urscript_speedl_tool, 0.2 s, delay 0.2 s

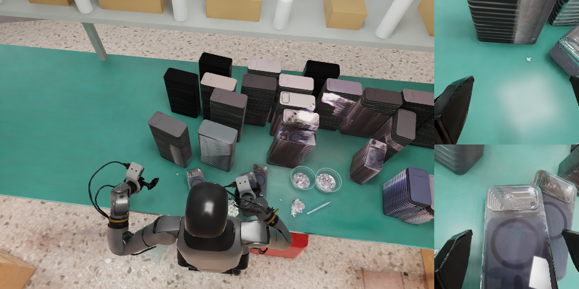R 138 1085 414, 12 66 74, 94 -31 13, 81. L -274 1005 428, 38 61 70, 90 -7 -43, 82. Camera 1171, 1 87 50, 100 -1 0

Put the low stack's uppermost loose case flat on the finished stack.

speedl(in_tool([-0.022, -0.004, 0.028, -0.02, 0.01, -0.09]), a=5) # right
rq_move(0) # right
speedl(in_tool([0.000, 0.000, 0.000, 0.00, 0.00, 0.00]), a=5) # left
rq_move(0) # left
